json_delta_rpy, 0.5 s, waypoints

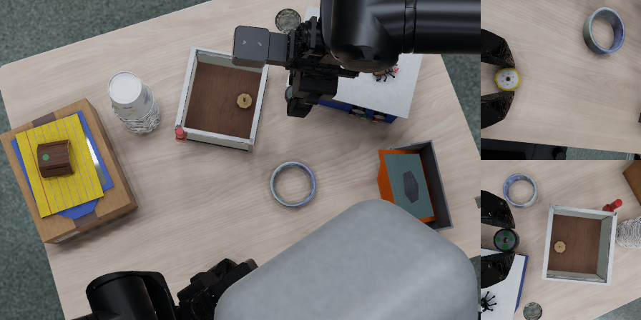R 398 -118 159, 5 15 -99, 92 -38 -1, 33. L 142 51 14, 12 -46 -88, -97 -26 0, 33. Camera 157 50 1233, 15 -5 -99, -31 -95 0

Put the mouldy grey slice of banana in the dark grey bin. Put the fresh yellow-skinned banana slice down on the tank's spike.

{"right": {"position": {"x": -130.6, "y": -140.7, "z": 4.0}, "rotation": {"roll": 3.4, "pitch": -1.7, "yaw": 11.2}, "grip": 0.29}, "left": {"rotation": {"roll": 0.1, "pitch": 0.0, "yaw": 0.0}, "grip": 0.28}}
